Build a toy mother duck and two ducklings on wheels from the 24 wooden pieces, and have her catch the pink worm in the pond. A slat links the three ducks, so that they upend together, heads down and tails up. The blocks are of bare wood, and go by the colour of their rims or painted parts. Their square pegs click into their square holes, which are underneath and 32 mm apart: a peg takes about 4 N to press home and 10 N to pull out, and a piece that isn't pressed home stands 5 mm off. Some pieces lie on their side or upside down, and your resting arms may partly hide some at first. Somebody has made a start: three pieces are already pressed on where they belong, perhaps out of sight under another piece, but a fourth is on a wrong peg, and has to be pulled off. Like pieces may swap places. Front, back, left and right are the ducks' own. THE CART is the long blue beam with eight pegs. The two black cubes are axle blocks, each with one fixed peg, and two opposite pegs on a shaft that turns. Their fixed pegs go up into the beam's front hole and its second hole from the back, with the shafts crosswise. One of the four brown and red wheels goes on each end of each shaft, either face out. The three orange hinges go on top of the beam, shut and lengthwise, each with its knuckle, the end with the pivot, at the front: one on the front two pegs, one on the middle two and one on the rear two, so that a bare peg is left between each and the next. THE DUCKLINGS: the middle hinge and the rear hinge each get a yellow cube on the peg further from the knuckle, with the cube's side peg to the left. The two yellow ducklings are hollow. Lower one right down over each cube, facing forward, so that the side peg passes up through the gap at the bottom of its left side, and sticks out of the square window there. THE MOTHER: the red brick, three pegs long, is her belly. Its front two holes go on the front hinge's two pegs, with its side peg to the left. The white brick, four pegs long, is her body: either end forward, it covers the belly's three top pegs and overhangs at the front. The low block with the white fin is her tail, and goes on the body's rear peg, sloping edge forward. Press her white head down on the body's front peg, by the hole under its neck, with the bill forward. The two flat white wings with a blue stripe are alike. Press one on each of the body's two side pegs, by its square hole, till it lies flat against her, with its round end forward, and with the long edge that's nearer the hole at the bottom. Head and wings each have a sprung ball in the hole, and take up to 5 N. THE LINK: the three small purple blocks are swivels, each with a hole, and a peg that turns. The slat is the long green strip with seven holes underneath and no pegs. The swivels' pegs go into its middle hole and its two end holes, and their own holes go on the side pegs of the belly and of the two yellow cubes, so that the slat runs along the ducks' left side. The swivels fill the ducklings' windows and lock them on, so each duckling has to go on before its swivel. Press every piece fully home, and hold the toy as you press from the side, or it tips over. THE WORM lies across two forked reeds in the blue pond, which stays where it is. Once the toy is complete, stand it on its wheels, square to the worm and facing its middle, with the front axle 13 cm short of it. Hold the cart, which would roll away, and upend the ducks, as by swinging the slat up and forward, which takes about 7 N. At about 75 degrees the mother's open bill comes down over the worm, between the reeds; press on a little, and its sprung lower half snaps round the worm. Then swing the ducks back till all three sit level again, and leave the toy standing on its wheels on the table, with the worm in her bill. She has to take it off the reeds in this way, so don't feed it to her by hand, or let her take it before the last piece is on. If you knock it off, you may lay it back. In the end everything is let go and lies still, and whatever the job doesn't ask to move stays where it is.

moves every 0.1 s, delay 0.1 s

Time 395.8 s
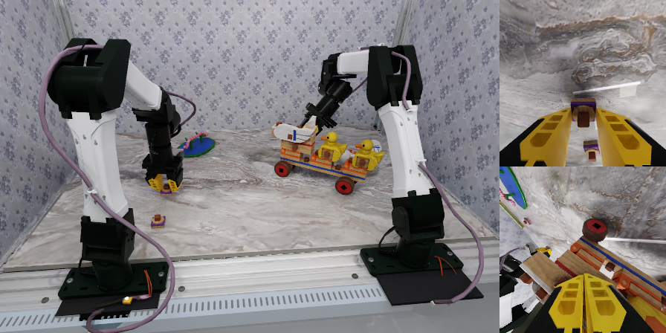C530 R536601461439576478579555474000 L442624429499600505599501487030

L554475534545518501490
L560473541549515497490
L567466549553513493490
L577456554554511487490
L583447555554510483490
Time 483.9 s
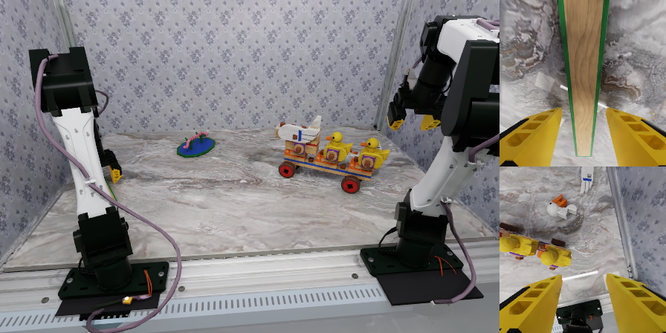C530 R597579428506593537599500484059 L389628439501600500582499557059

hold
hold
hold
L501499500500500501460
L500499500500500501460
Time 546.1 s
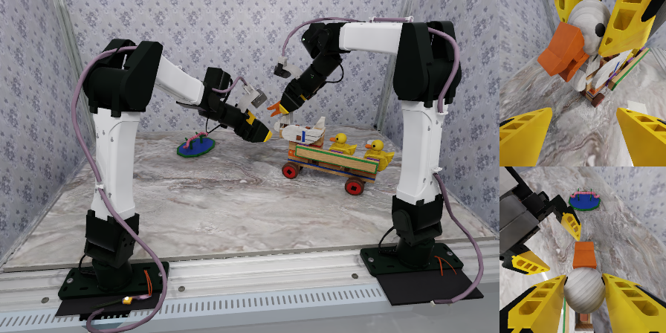C530 R524578464446579528547501588047 L510592459584547527532498405087

R500503500499500500490
R499506501
R499507501
R499506502
R499504503
R498503503
R498503503
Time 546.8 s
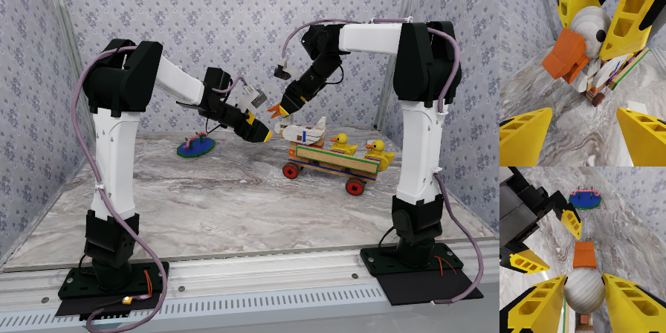C530 R524579463446580527547502588047 L510592459584547527532498405087

R498503503
R498503503
R498503502
R498503503
R499503502
R499502502
R499502502
R499501502
R499501502
R499501502
R499501502
R499501502
R499501502
R499501501
R499501501
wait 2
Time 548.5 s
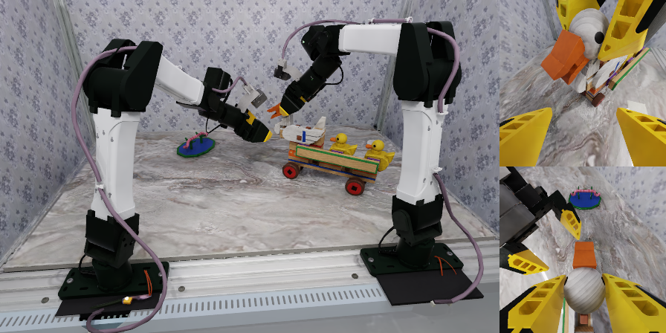C530 R524580464446579528547501588047 L510592459584547527532498405087

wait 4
R502506498498500498490
R504511496496500497490
R505517494494501496490
R507522492493501494490
R507522492493501494490
R508526490492501494490
R509530489491501493490
R510532488490501492490
R511529488490501492490
R512529487490502492490
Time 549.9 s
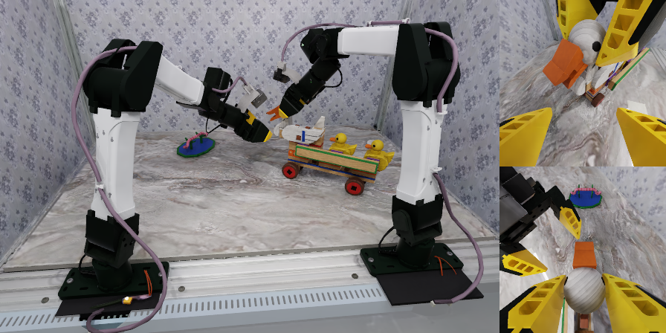C530 R523581464446580527547502588047 L510592459584547527532498405087

R512532485489502491490
R513534484488502490490
R515537483488502490490
R515537483488502490490
R515537483488502490490
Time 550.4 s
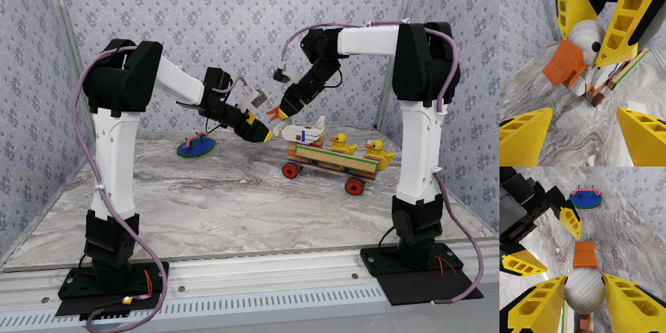C530 R523581464445579527547502588047 L510592459584547527532498405087

R515536483487502489490
R514537483487502489490
R515537483487502489490
R514536483487502490490
R514536483487502490490
R514536483487502490490
R515537483487502489490
R509524489492501493490
R504511495496500497490
R502506498498500498490
R500501500500500500490
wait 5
R500501500500500500525
R500501500500500500525
R500501500500500500522
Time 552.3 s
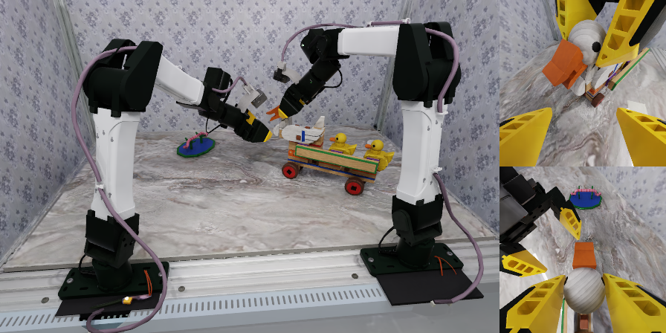C530 R523581464445579528547502588060 L510592459584547527532498405087

R502503497
R502504496
R502504496
R508490493 L495499494
R515476489 L490498488
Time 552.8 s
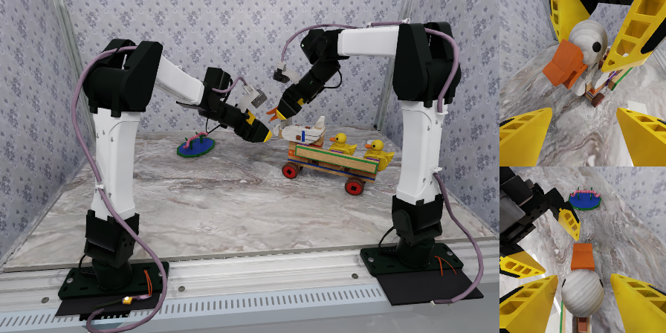C530 R523582464445579528547501588071 L510592458584547527532498405087

R523454477 L484498478
R527431466 L480492473
R534417458502502500500 L482493472500495499500
R543412452504506501500 L485499473499490500500
R559432471505518500500 L503508486496478499500
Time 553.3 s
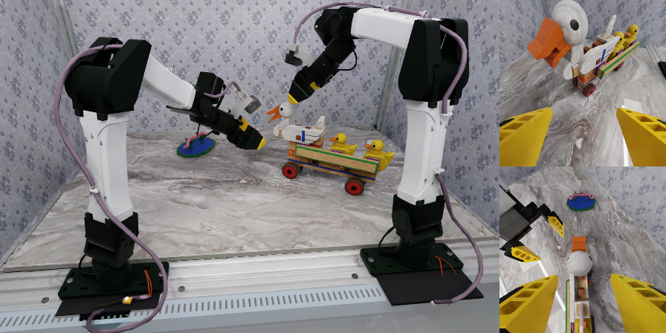C530 R532566461447579531551501586071 L504594449582550527535494406087

R571454493506529500500 L519513501495468497500
R578476515506539501500 L534508512495460491488
R579487529508543501500 L534501520496454485488
R579490535512545502500 L529496523497451478478
R580485540517545503500 L525497521497450473484
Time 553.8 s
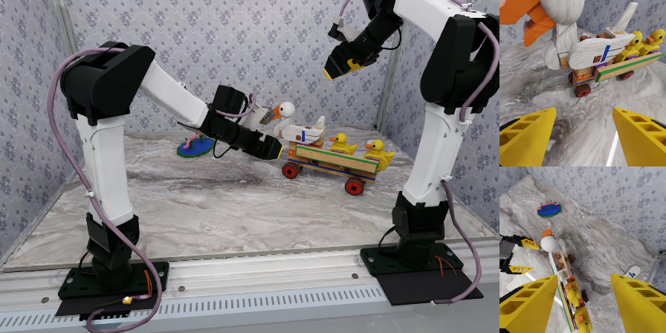C530 R560555464463576554581498559071 L515599443571551548563484424072

R582484541521545503500 L520493513497452468490
R583483543523544503500 L517487508498454464500
R579491544524540503500 L512483502500457459500
R576497546525537502500 L509482497500459457500
R567513547523530501500 L504484491500462455500
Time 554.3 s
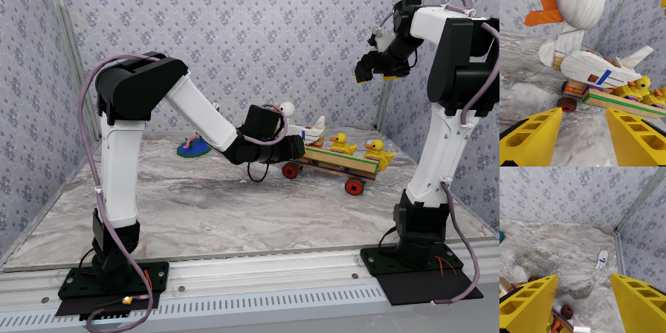C530 R591562478495567574600498509071 L527599441554535576581455463059

R559525550521526501500 L501485487500464453500
R546541549517519500500 L497486483500467451500
R536548546515514499500 L495490480500468451500
R524551538514509498500 L493493478499470451500
R518550534514507497500 L492495476499472452500
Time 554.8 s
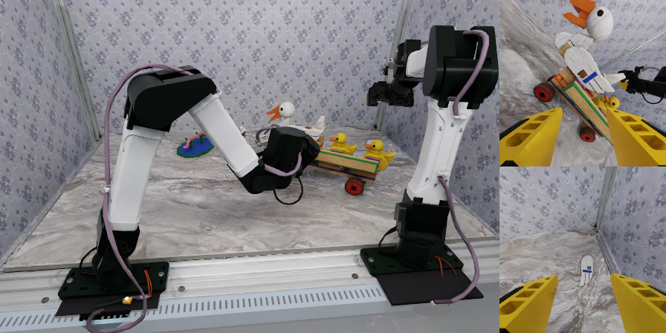C530 R608587493512560579599501484071 L532597432536514592556417490059

R513552526514505496500 L495497479500475454500
R510553521513504496500 L498497482501477456500
R508546514513504495500 L507503493501481464500
R507536511513504495500 L515509502501485471500
R507519516513504495500 L519512512501489482500
